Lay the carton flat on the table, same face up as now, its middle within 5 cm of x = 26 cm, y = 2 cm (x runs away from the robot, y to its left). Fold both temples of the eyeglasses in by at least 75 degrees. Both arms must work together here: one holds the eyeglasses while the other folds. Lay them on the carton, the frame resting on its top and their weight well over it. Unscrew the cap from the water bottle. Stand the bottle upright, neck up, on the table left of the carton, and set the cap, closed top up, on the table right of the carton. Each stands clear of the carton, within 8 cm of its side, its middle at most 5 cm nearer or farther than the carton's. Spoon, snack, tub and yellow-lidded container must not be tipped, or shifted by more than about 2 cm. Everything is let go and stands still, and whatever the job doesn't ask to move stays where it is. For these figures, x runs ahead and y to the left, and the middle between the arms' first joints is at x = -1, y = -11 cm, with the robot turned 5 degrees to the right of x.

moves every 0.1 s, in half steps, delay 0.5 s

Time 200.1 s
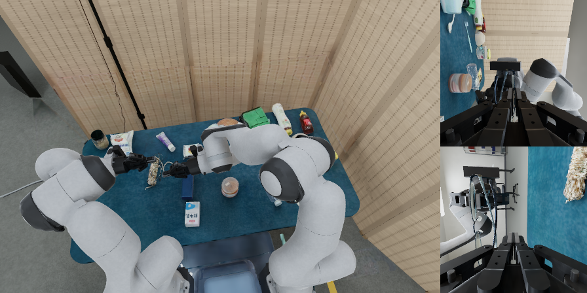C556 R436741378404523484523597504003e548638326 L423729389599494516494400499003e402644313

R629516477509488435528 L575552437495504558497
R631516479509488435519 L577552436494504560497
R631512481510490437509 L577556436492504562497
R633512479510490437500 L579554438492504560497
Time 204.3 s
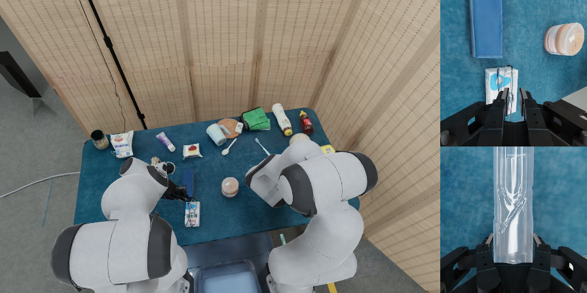C556 R558785371494599514593500537046e558629312 L455759357549587501587451505016e448624273

hold
R500486500 L492500501504504501540
R500470500 L484500501508506499540
R498452500 L459500503517516495540
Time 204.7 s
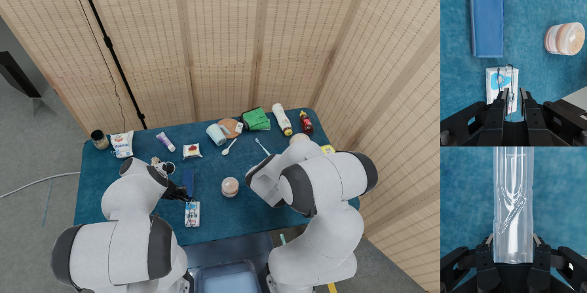C556 R559785371494599514593500537046e559629311 L455759357549587501587451506016e448624273

R498448498 L443502503524524490540
R494432499492500497490 L426504504531528487537
R486418502487500494490 L422504507533532487528
R467402503474500488490e498490398 L419502509534532489518
R451400502462502484490 L419502509532534489509
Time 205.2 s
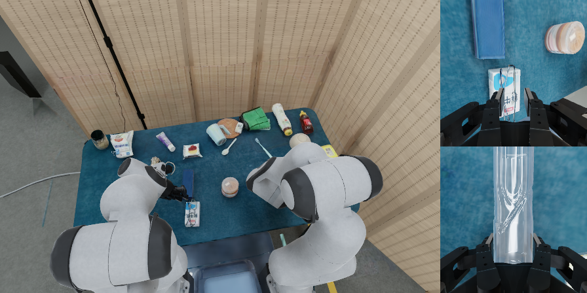C556 R559782371494599515593500538046e559627306 L453759357549587503587451499033e448624273

R432414505451502480490 L426506506534532487500
R429422511447502479490 L435506503534530487500
R415428510444506481490 L448510496538524488500
R403430512446512485490 L461512490540520488500
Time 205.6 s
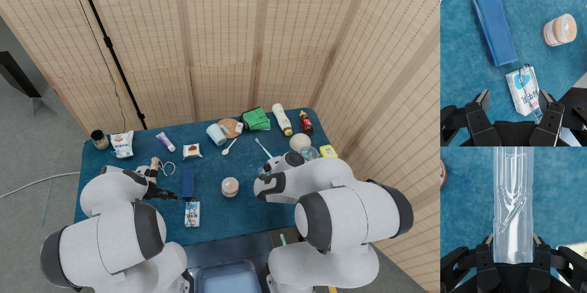C556 R556768371496600508592500538046e563624290 L438759357557582510580448470070e441623278

R387444510449522492490 L476520484545514487500
R380456513454528498490 L485524481547512485500
R376472514459532503490 L502526476547506485500
R372480514465536504490 L511526471545502485500
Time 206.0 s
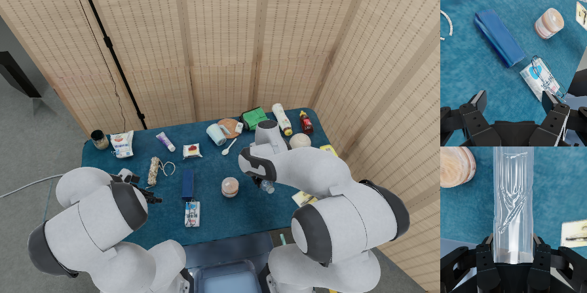C556 R542750370509596474593501537046e560624289 L423760358566573516566454440074e432625286

R369484511467538505490 L520526467545500487500
R370486511467540505490 L524526467543498487500
R370486511465540504490 L521524473534496489500
R372486514466538507490 L518522479528498492500
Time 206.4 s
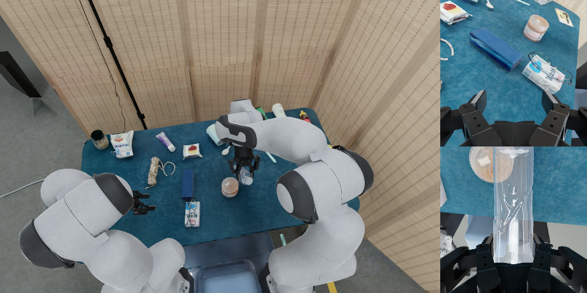C556 R519740371505580441598509520046e556630312 L419763354575559530554471421074e423627291

R370486511466538507490 L508512489517498497500
R369486511467538505490 L503510494511498496500
R370490511467538505490 L500506500
R369490511467538505490 L500504502
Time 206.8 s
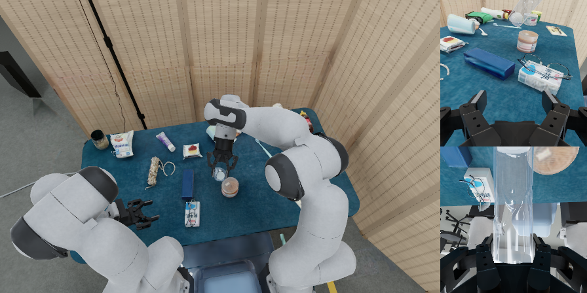C556 R488736373479560423598514484046e551640330 L424768346580537547553493415074e412632297

R384498493471536505490 L498504502
R397506475473532504490
R428524442479524503490
R450536421484520501490
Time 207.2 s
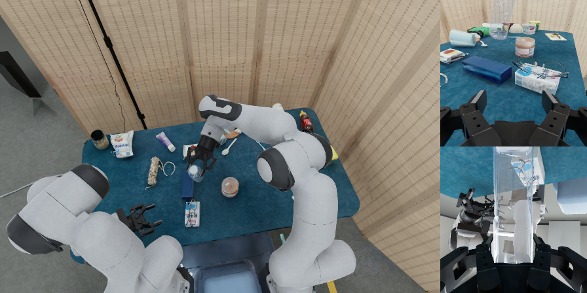C556 R464734374457541420590513458046e548648338 L426770344581531550553499415074e406635300

R474550411490514500490
R484558410494512501490
R494574440496506499490
R501586468
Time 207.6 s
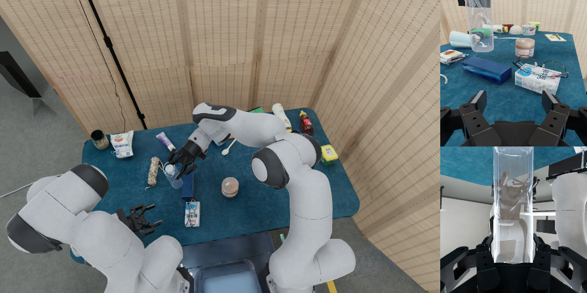C556 R439734369435520427575504434046e544652341 L425770344581530551553500415074e406635300

R505572495
R506556499
R502532500
R498522502
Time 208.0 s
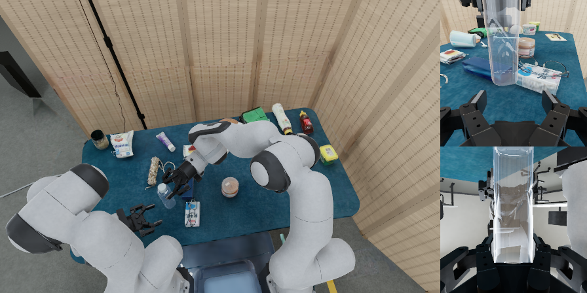C556 R435744353430516431570500429046e543651339 L425770344581531551553500415074e406636300

R500512502
R502508502
R502506500
R502506500
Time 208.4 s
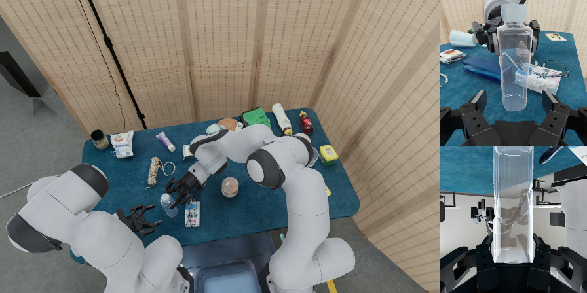C556 R436757350429515431569500428046e541656343 L425770344581531551553500415074e406636301

R502506500
R502506500
R502506500
R502506500
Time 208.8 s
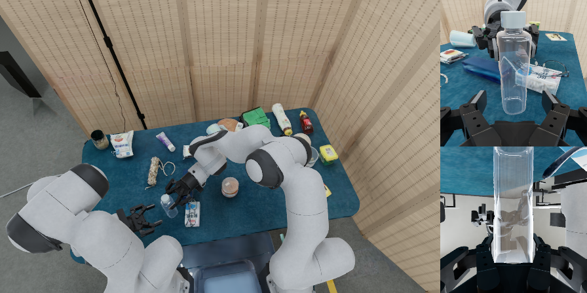C556 R435758350429515431570500428046e540657344 L425770344581531551553500415074e406636301

R502506502
R502506500
R502506500
R502506500
R502506500
R502506500 L511504508
R502506500 L524508516
R502506500 L544518527500500502490
R502506500 L555522533500500502490
R502506500 L552520531500500500492
R502506500 L542516527
R502506500 L524510516
R502504500 L516506511
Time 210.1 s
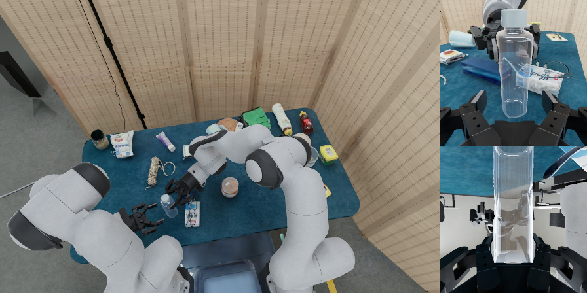C556 R435758350429515431570500428046e540658344 L429772347581531551553500415072e406637303

R502506500 L507502505500500500460
R502506500 L504500501500500500460
R502506500 L500500500500500500460
R502504500 L500500500500500500460
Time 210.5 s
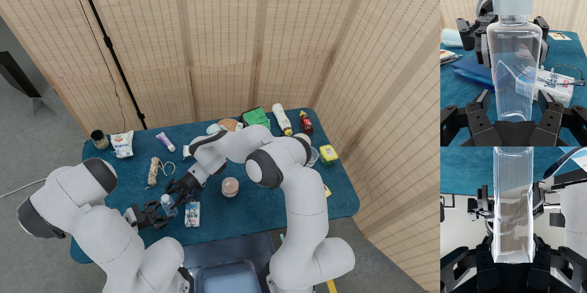C556 R435758350429515431570500428046e540658344 L438775353581531551553500415064e407638308

R502504500500500500522 L502500498500500500460
R500504500500500500522 L502500498500500500460
R514496512505500495522 L502500498500500500460
R524482524507502493515
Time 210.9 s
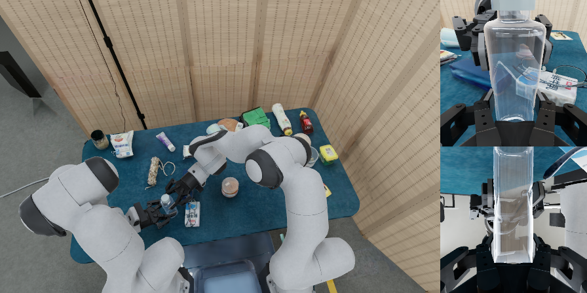C556 R436758350429515431570500428046e540658344 L439776353580531551553500415046e407639309

R537458536517502483506
R541452535523502473500
R525444520533502461500
R509442506540502456500
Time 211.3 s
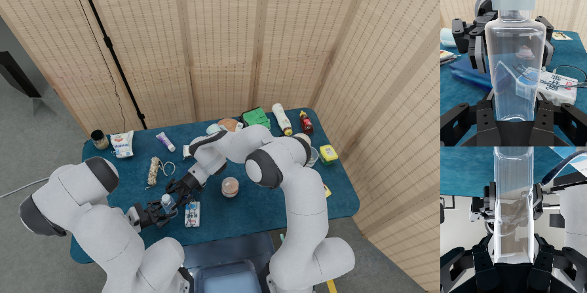C556 R437760351430518431570499428062e541655342 L440776353581531551553500415045e407639309

R497448491545504451500
R496452489542504452500
R496464489540504452482
R492470487540504452482
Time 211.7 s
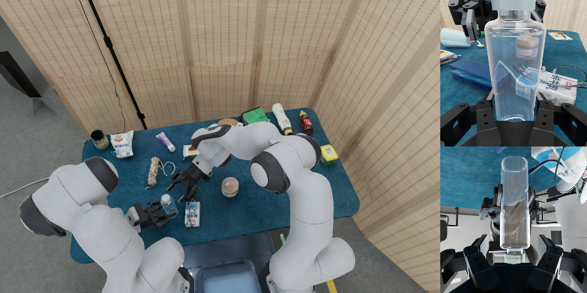C556 R444752359434541437569499427068e543645331 L439776353581531551553500415045e407639309

R485478479543504450485
R482484475543504450495
R482492477538506454500
R481494483535506457500
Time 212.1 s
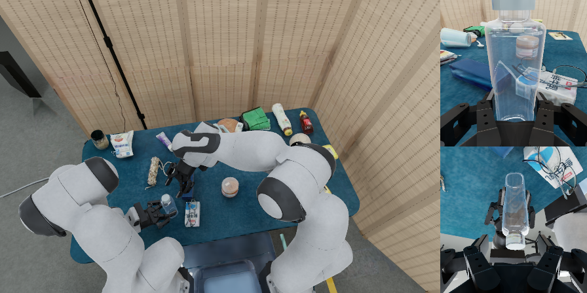C556 R443742359454579458567499425064e543632312 L439776353581531551553500415045e407639309

R486496488525504470500
R489496492515502480500
R500498498505502493500
hold
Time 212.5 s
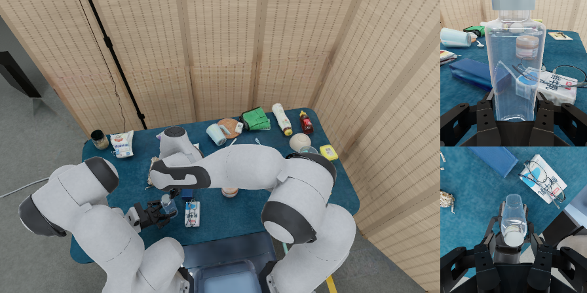C556 R439739354485598487565500424049e540630303 L439776353581531551553500415045e407639309

hold
R501498496
R501498496
R501498496
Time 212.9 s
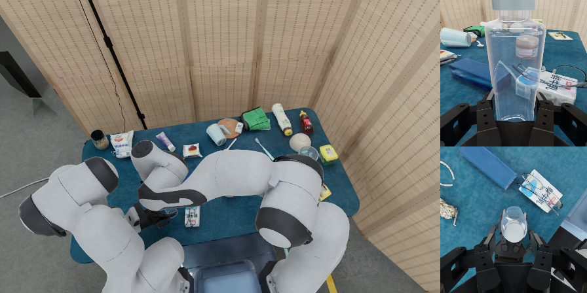C556 R437739352500600500564500423049e537631302 L439776353580531551553500415045e407639309

R501498496
hold
hold
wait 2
R500514500
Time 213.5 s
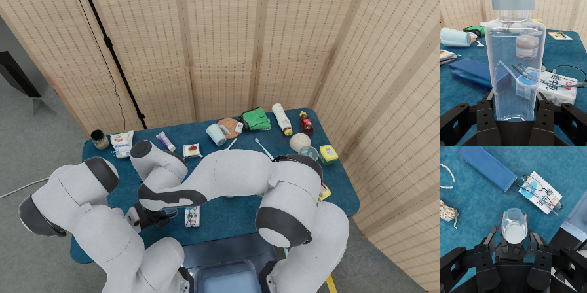C556 R437738352500600500563500423049e537631302 L440776353580531551553500415045e407639309

R498526498
R496540499
R496544501
R498532502
R498520502
R498506502500500500460
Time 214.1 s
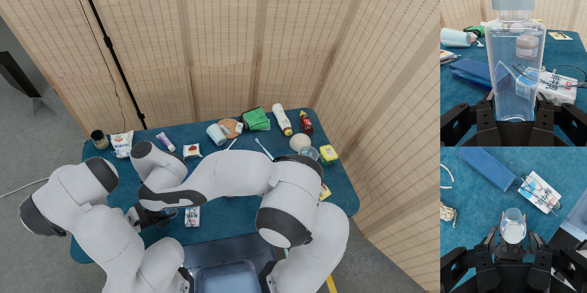C556 R438741352500600500563500422049e536631303 L439776353580531551553500415045e407639309

R497502504500500500460
R497502504500500500460
R498502502500500500464
R500504500500484500468
